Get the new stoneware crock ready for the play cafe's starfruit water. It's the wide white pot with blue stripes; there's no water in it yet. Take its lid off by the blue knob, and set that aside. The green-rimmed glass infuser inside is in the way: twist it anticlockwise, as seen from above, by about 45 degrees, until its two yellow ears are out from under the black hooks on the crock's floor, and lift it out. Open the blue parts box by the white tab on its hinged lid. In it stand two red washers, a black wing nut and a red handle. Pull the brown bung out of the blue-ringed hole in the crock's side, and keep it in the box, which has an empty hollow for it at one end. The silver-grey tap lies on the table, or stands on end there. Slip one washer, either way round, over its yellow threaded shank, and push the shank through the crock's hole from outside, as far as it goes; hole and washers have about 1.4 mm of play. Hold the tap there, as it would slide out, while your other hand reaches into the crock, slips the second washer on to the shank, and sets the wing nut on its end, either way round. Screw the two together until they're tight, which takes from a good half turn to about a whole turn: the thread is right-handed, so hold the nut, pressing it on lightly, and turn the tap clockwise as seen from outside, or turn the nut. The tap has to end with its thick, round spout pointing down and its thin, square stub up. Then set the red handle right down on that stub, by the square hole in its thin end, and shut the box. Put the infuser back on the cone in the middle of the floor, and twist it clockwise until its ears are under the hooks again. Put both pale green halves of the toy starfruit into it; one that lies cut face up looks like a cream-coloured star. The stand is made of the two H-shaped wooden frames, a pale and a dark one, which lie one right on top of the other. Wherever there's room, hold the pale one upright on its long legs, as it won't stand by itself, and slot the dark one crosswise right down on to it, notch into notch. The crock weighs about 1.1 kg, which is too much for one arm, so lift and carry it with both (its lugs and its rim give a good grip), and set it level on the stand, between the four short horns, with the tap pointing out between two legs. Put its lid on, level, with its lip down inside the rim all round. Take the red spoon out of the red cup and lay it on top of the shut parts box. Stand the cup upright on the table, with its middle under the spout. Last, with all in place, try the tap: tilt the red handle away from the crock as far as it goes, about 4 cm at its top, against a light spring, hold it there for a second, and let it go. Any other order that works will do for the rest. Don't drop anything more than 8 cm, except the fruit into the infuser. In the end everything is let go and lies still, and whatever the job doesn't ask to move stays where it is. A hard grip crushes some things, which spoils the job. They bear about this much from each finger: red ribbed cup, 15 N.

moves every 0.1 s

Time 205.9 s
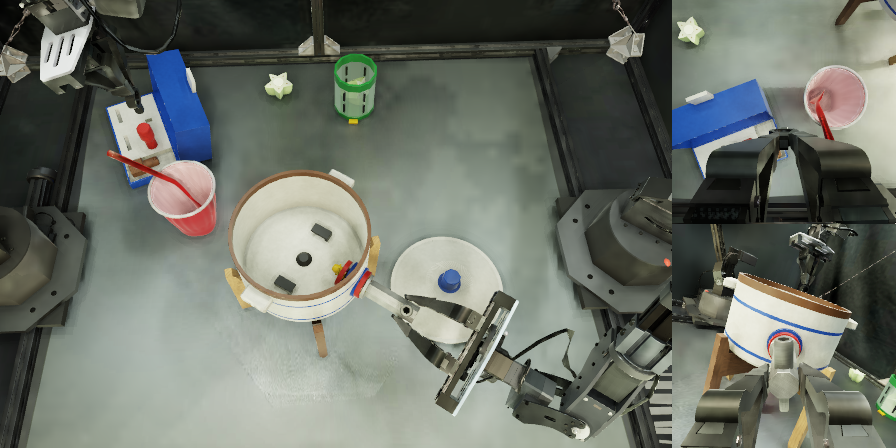C564 R517660303415503553551474582022 L433640366539592500500500600006

L523451456501519501494
L524454456501519501494
L527467461500517501494
L529478467500515501494
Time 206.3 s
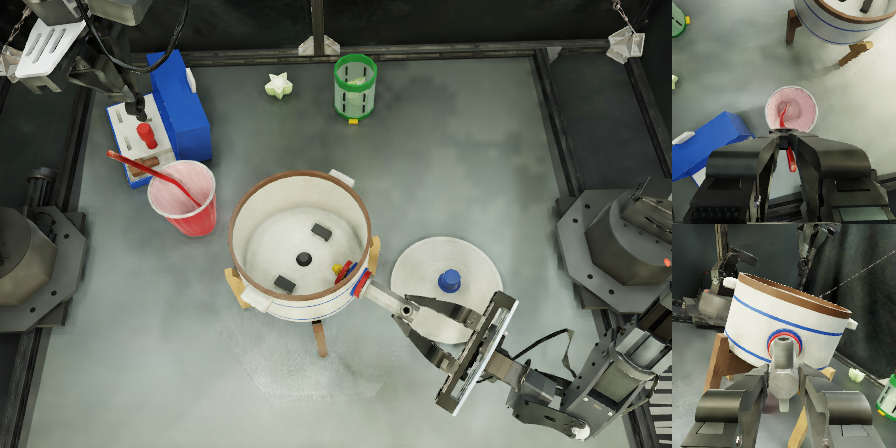C564 R517660303415503553551474582022 L441626351536593492521500598006

L528486472500512501494
L530492474500511501494
L533497474500510501494
L536500473500510501494
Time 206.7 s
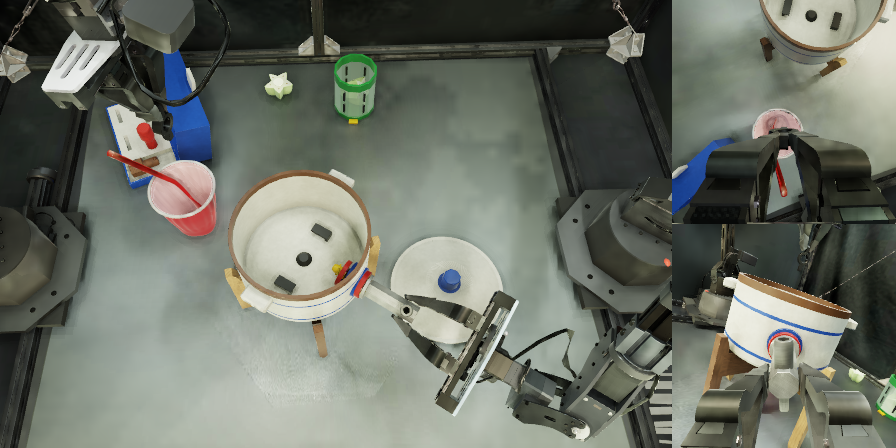C564 R517660303415503553551474582022 L451625343532594486534502594006

L526498481501507499494
L526499481501506499494
L530499479501506499494
L535500474500507499494
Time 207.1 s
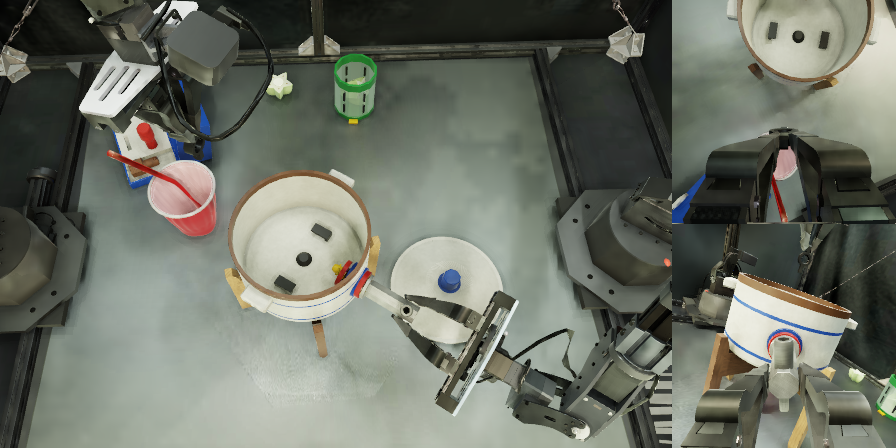C564 R517660303415503553551474582022 L460627337530594484541502591006

L527499479500506498494
L527499480500505498494
L530499477500505498494
L534500472501505498494
